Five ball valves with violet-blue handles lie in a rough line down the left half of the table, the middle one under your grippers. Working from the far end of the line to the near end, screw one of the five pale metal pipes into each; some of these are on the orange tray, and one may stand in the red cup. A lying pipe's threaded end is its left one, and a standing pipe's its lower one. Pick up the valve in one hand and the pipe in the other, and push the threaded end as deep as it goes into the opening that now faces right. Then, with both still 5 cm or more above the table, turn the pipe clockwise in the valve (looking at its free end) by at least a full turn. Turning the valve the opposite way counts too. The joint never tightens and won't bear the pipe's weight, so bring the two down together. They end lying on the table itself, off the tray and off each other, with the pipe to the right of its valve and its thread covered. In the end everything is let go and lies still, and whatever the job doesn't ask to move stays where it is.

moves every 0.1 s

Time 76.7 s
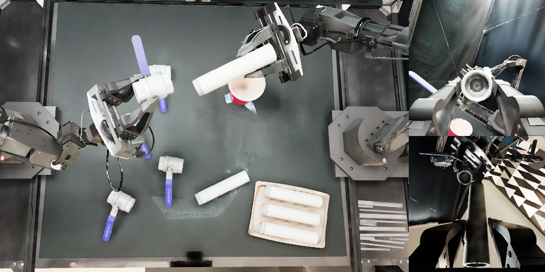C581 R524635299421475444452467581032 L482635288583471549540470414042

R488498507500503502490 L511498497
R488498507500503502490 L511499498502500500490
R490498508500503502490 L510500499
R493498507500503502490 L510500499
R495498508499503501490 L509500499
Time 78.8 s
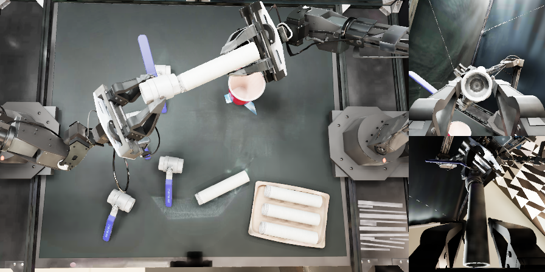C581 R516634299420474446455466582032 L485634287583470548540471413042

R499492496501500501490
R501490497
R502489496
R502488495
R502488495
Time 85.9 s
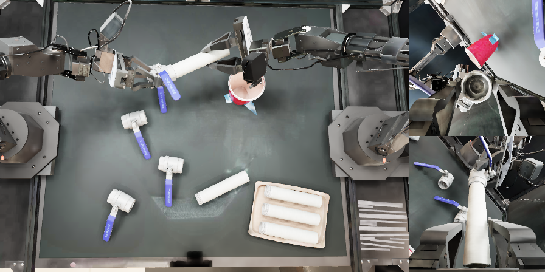C581 R507675324406533493528564428032 L479678314593537501471571564042

R500499497482510495490 L499502513521508505490
R501497497482510496490 L499500514520508504490
R501496496481511496490 L499499514520509504490
R500494496481511497490 L500497514520509503490
R500493496482511498490 L500494513521509502490
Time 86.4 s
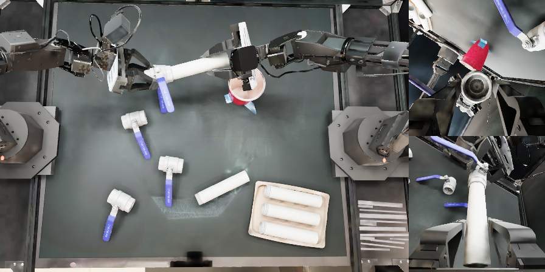C581 R507678322409541497519536409032 L478680315589545498478547586042

R500492496482511498490 L500493513521509501490
R500490496482512499490 L501491513520510500490
R500489497482512500490 L501488513520510499490
R500490496483511500490 L502487512519510498490
R501491496485510500490 L502487511518508497490
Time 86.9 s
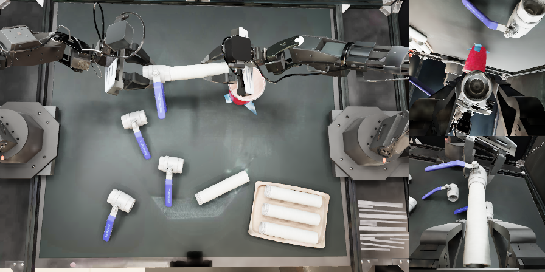C581 R507680318411545500504507400032 L477680316587550495494520598042

R502492497488508501490 L503487510514506497490
R502492498489508502490 L503486510513505496490
R502492498487509502490 L503486511513505496490
R501492499489508502490 L503489509511505497490
R500492501491507502490 L503492508508503497490
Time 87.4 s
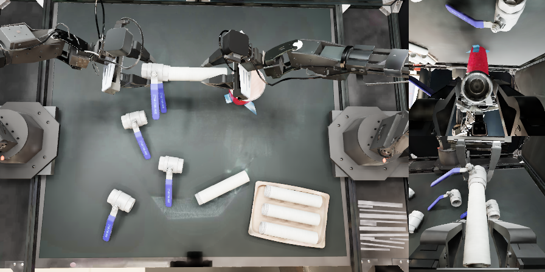C581 R506680317411546502494492401032 L477679317586551494505504600042

R500491502495505502490 L503492507505501497490
R501492503498503502490 L504491506502500497490
R502492503 L504492505501499497490
R502492503 L505491505501499497490
R502492503 L505491505501499497490
R503492504 L505491505501498497490
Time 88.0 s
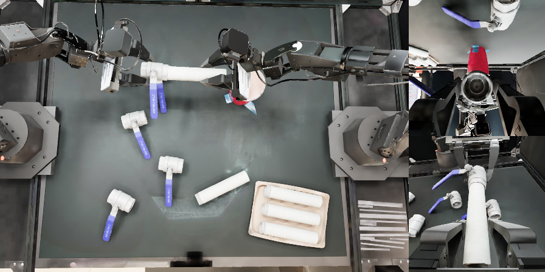C581 R506680316411546503490488401032 L476679318586550494507500600042

R502493504 L504492504501498497490
R501495501 L504494503
R501496500 L502496502
R500498500 L502497501
L501498499
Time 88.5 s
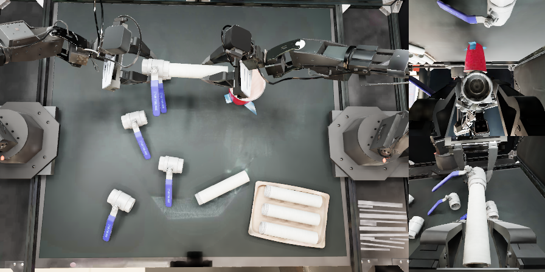C581 R507678317411545504489488401032 L477678319587549496505500600042

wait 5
R499500498
hold
hold
R498500504 L500501502
R497501509500501500490 L499502505499501500490
R495503515 L497504511
R493505520 L495507517499501501490
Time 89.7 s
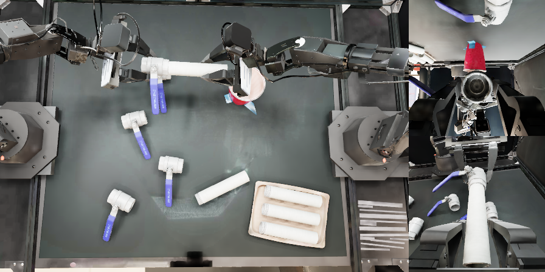C581 R506678319410544504489487401032 L477677320588548495506499600042

R492509525 L493510521500501501490
R491510527500502500490 L492511524
R490511528 L492513525500501500490
R490512530500502501490 L491513526501501500490
R489512531501502502490 L491513527
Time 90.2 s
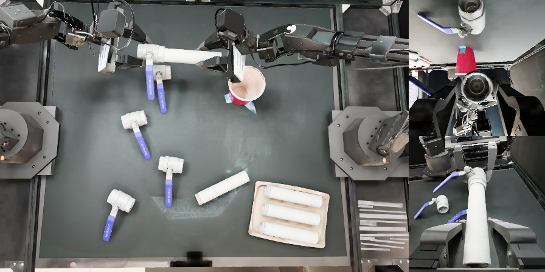C581 R504681328410544505488487402032 L474680329588548495507497600042

R488513531500503502490 L491514528501501500490
R487514532500503501490 L490516528501502500490
R486515532500503501490 L489516528501502499490
R485516532501502502490 L488518528
R485517533 L488519527500501500490
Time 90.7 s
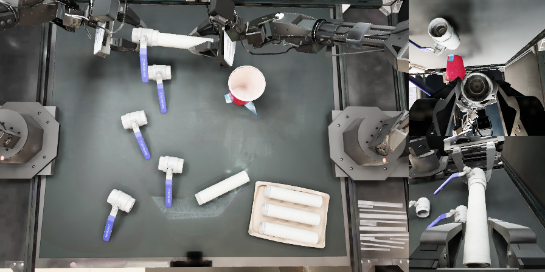C581 R499688341409541508485487402032 L469686344588547496509492599042

R484519532501502502490 L487520526
R483519531 L486522526499502500490
R481521531 L485524526
R481523532500502501490 L484526526498503500490
R486516521 L490519515498502500490
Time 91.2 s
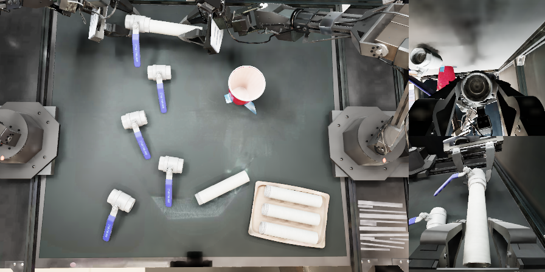C581 R492697354409540511483487402032 L462695357588548495510491599042

R487518518 L489519513
R486520519 L488522513498502500490
R486520519501501501490 L488522513498502500490
R488518515 L489520510497502500490
R490517511500500500490 L491516507497502499490
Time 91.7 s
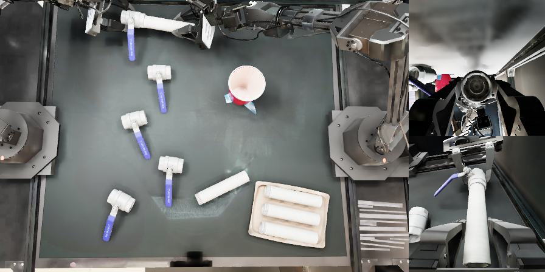C581 R488705360409540512481486403032 L458703364588548494512491599042

R491514507 L492514504497502499490
R495513503 L496512500
R497513500 L498511498
R497512498 L499511497
R497510498 L499509497
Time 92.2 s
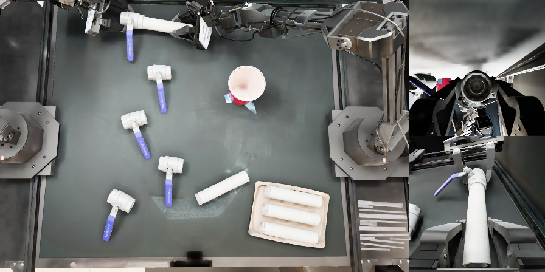C581 R486709362409540512481486403032 L456707365588548492513492599042

R497509498 L499509497
R498511498 L499509497
R497508498 L499507497
R498507498 L498505497
R498506498 L499505497
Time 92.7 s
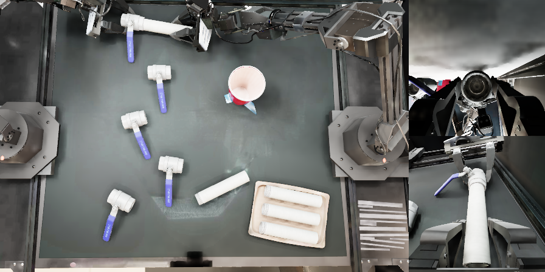C581 R486711361409540512481486403032 L456710365588548492513492599042

R498506498 L499504497
R498505498 L499504497
R498504498 L499503497
R498505498 L499503497
R498505498 L499503497
R498505497 L499503497
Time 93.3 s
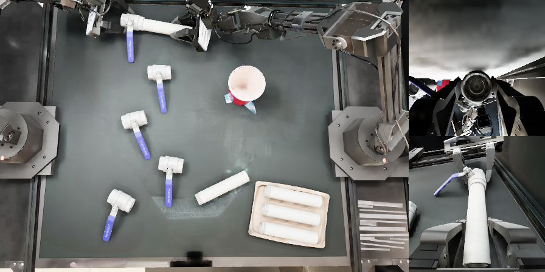C581 R486712362409539512481486403032 L456710365588547492513492599042

R499504497 L500503496
R499503497 L500502496
R499503497 L500502496
R500503498 L500501496
R499502498 L500501497
R500502498 L500501497
R500502498 L500501497
R500502498 L500501497
R500502498 L500501497
R500502498 L500501497
R500502498 L501501498
R500502498 L500501498
R500502498
R499502498
R500502498
R500502499
R500502498
R500502498
R501502499
R501503500 L500501500
R502503500 L500501500
R502503500 L499501501
R502503500 L499501501500500500514
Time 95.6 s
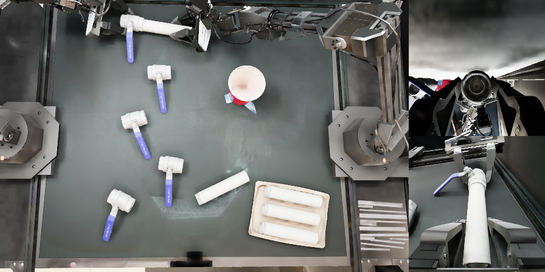C581 R486712361409539512482487403032 L456710365588547492513493599042

R502503500 L499501501500499500514
R502502501 L499501501500499500512
R502502501 L495501506499497501500
R503502502 L493501508499496501500
R502502502 L494501507499497501500
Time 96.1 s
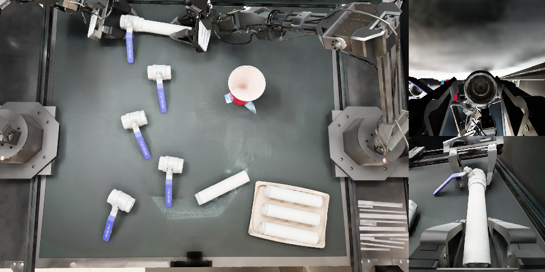C581 R486712361409539512482487402032 L457711363588547490516493599054

R502502501 L495500506
R502502502 L494500505
R501502502 L494499504
R500502502 L494499503
R498501501 L494498502
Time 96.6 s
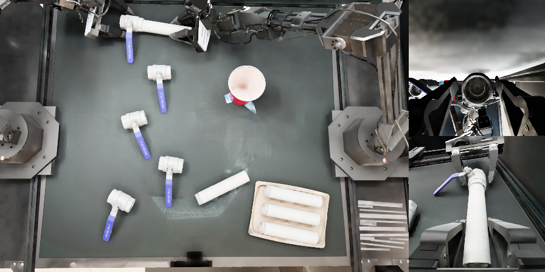C581 R485712361409539511482487402032 L455711364588548491514493599054

R499502502 L497498501
L499498501
L500498500
L500498500
L500498500
L500498500
L500498501
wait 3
R500501501500500500521
R500501501500500500521
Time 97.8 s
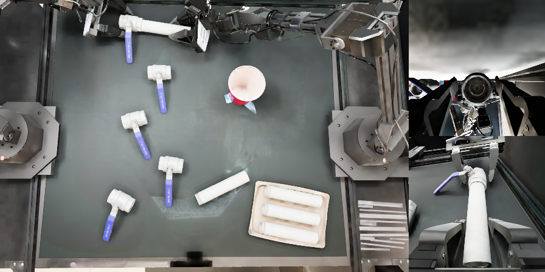C581 R485713361409539511483487402034 L454711365588547491514493599054

R500500502500501500517
R502496506
R502496506
R503496506
R502497505
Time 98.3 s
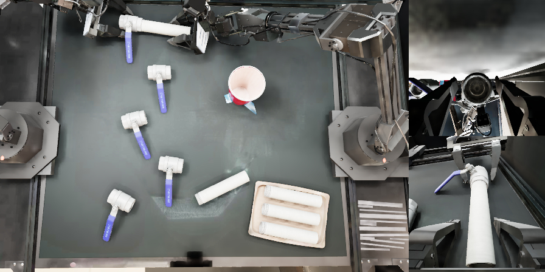C581 R484714360409540511483486402051 L454711365588547491514493599054

R503490504 L498496504501499499500
R503483502 L496493507502500499500
R503475501 L490487505
R503467500 L485482503501500500500
R507461502 L481470504
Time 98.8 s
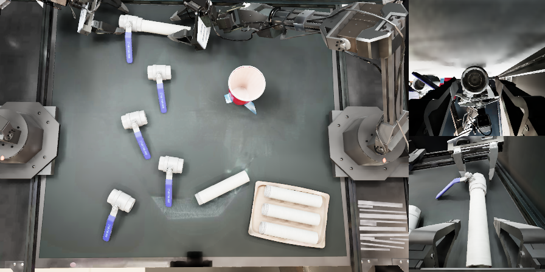C581 R485707361409540511482486403051 L450707366588547491514493599054

R510458504 L479463504
R514452497 L481452500
R517447489502499500500 L483445496
R515455476502497500500 L491454490501499500500
R510467465502495500500 L496468484500499501500
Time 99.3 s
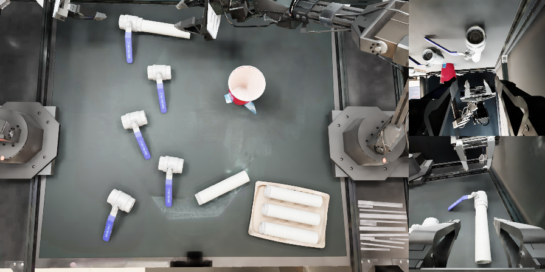C581 R490690359409540511482487402051 L443688365588547492513493599054

R508478458501494499500 L500479481
R504484465500495500500 L501486486
R504490464501495500500 L504493486499500500500
R505494461501495500500 L506497485498499500500
R505494454501494500500 L509498483
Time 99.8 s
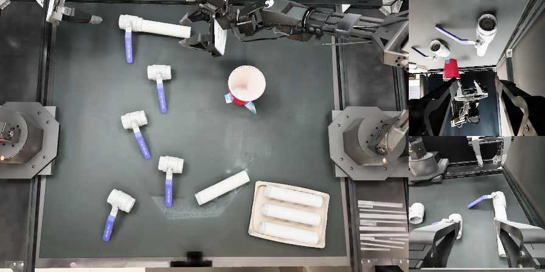C581 R493685345409541506489489401051 L443682360588548493511494599054

R504495464501495500500 L508498488
R504498465501495500500 L509501488499499500500
R506501462501495499500 L510503488
R506501455501494499500 L511504486499498500500
R504500464500495500500 L509503489
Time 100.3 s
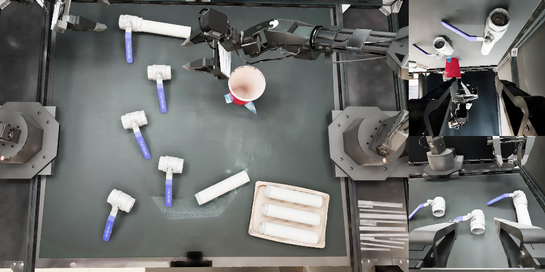C581 R495684328409542499497491400051 L446682354588548495509495599054

R506502465500495500500 L509503489
R509503463500496499500 L510505488499499500500
R509503458501495499500 L511506486
R509504454501494499500 L512506485499499500500
R510505455500494499500 L511506485
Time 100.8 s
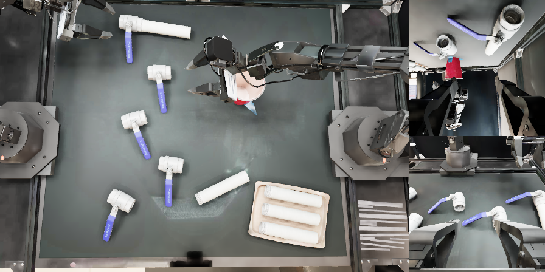C581 R498685313410542494503492400051 L449683350588548496507496600054

R510506459500494499500 L510506487499499500500
R512507459500494500500 L510506487499498500500
R513507458500494500500 L510507486
R512506463500495499500 L509506487
R513507462500495499500 L509507487499499500500
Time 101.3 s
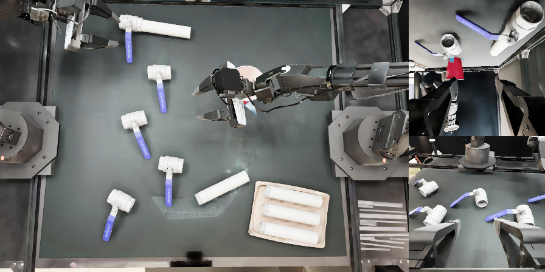C581 R502686297410542487511494401051 L452685345588547498504496600054

R514507461500495499500 L509508486
R513508467500495499500 L508507487
R514508465500494499500 L509507487499499500500
R517510464500494499500 L509508487
R514509468499495499500 L508508488
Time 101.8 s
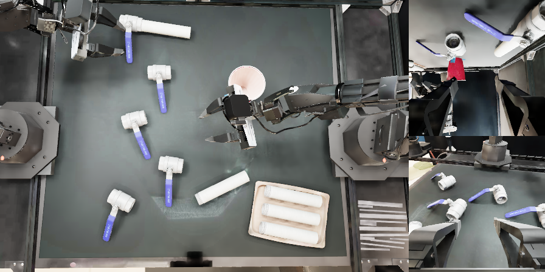C581 R507688284412543481518495402051 L455687341588547500502497600054

R515509467499495499500 L507509487499499501500
R518510465500494499500 L507508486
R515509471500495499500 L506508488499499501500
R516509470499495499500 L507508487
R519509468499494499500 L507509486498499501500
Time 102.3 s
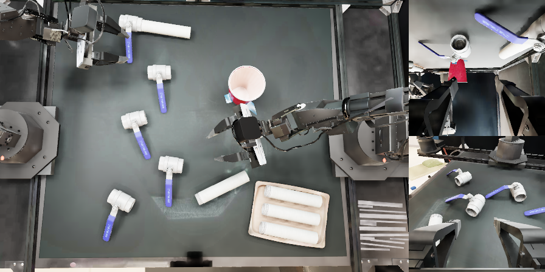C581 R512690272413543476525495403051 L458689337588547502500498600054

R515508474500495499500 L506508488
R517508473500494499500 L505508488499499501500
R520509471500494499500 L505509487
R524511465500493499500 L506509484499499501500
R525511464500493499500 L507509483498499500500
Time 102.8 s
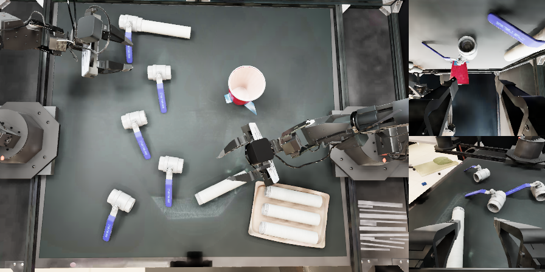C581 R518692261415543470532496405051 L459691333588547503498498600054

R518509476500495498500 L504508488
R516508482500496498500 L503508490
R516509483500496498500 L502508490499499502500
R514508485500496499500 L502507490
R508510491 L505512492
